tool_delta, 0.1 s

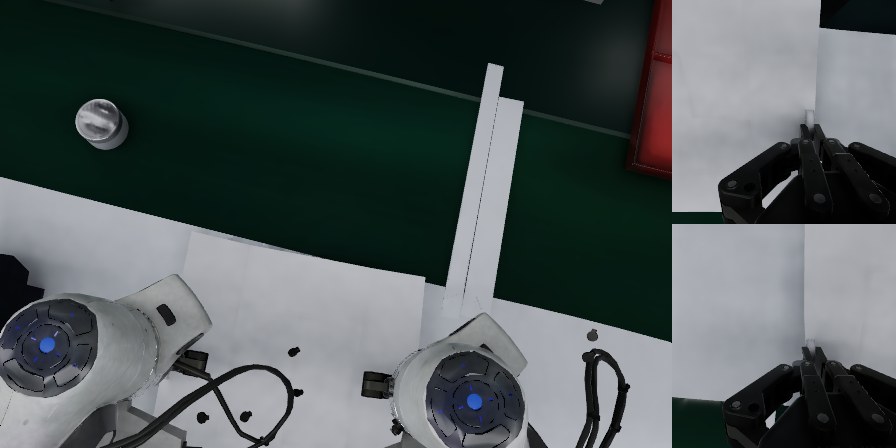R 91 806 -33, 0 100 -2, -99 0 13, 9. L -206 805 5, 0 100 -2, -99 0 16, 8. Camera 898, 0 98 21, 100 0 0

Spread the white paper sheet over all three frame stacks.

R497502515500498498491 L503504515500498500492
